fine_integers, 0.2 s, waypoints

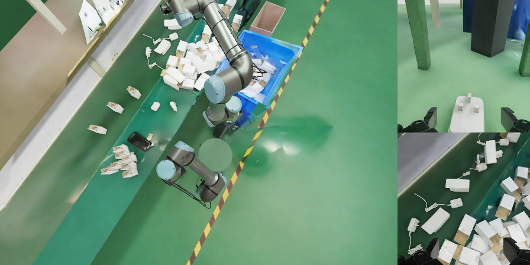R 588 -371 445, 32 -26 -91, -59 -80 3, 88. L -156 -33 -710, 63 -59 -50, -68 -73 0, 88. Camera -159 178 1349, 16 -16 -98, -71 -71 0
58788,-37106,44506,27819,-9087,5909,8758,-15588,-3315,-70991,22697,-8958,13123,8760

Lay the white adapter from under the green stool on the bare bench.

58800,-37136,44480,27817,-9071,5893,8717,-15241,-3669,-71690,22682,-8975,13109,8760
